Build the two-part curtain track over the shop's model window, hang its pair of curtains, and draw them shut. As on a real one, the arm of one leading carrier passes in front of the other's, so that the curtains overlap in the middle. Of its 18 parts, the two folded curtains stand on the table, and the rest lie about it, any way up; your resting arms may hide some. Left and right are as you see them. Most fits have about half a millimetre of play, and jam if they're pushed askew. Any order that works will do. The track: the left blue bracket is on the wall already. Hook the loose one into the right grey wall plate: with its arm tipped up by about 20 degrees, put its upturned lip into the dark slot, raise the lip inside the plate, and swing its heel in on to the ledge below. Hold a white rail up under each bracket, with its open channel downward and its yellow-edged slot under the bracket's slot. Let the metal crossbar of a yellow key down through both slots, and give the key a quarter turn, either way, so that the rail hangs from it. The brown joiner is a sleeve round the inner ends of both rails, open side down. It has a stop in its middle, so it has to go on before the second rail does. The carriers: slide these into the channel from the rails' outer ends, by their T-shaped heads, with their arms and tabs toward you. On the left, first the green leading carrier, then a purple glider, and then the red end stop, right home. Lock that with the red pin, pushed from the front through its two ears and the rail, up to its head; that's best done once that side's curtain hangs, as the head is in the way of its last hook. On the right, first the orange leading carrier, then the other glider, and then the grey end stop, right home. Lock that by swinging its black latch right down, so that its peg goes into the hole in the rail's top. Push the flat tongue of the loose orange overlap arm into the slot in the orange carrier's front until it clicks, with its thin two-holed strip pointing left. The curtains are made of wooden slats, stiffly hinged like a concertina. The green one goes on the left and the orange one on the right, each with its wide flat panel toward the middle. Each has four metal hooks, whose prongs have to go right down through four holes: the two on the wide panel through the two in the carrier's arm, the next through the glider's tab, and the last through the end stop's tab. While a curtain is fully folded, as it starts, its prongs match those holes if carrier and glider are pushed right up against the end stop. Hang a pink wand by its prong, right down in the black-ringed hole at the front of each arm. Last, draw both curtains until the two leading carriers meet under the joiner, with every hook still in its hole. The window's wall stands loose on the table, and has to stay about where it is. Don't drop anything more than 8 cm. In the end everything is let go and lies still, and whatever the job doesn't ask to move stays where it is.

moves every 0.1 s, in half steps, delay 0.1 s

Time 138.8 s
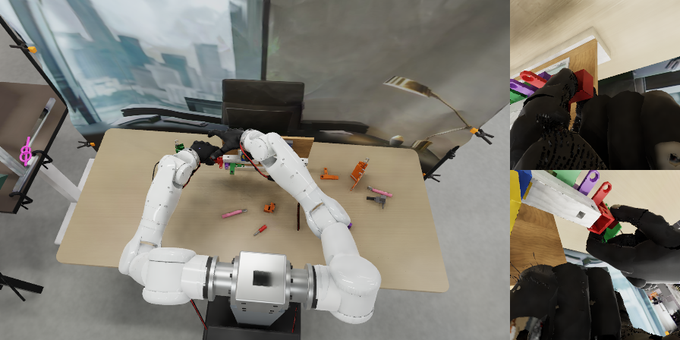C560 R471752415436571469521477405092e564736339 L465771417551586497501503600013e415752309

L502498496
L502498498
L502498502
L504500502
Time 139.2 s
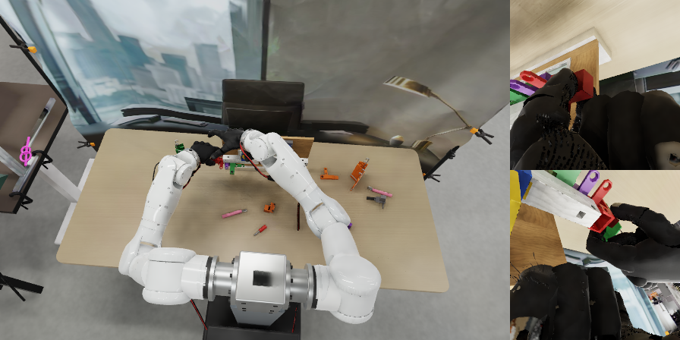C560 R471752415436571469521477405092e564736339 L465771417551586497501503600013e415752309

L506498502
L506500500
L508500500
L512500499
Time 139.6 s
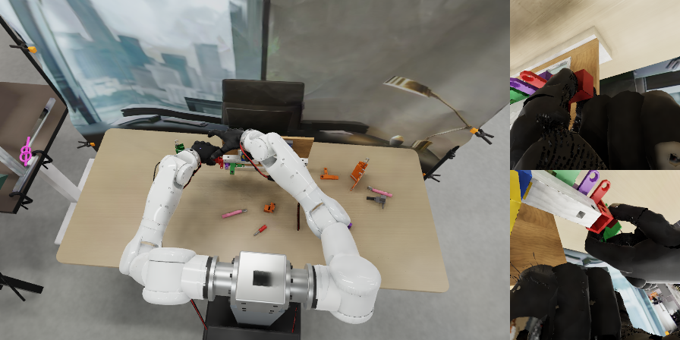C560 R471752415436571469521477405092e564736339 L465771417551586498501502600013e415752310

L518500499
L512500499
L510500497
L510500499
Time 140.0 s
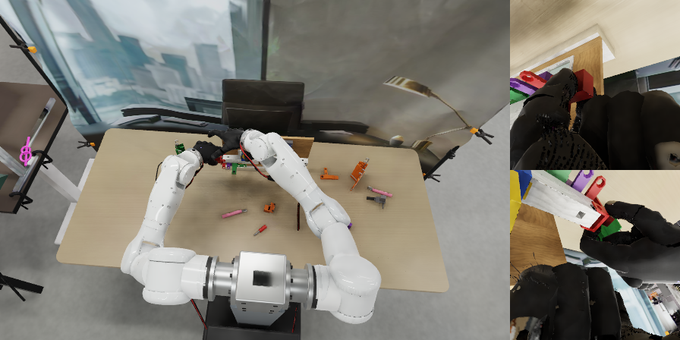C560 R471752415436571469521477405092e564736339 L468771417551586498501502600013e416753310

L512500499
L512500497
L510498497
L510498499
